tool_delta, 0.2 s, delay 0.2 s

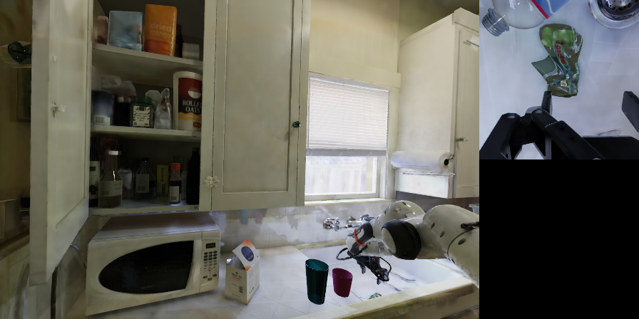R 702 606 993, 18 96 22, -40 -13 91, 74. Camera 743, 0 1 100, 100 -3 0

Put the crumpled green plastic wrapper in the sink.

R516494391501502497501
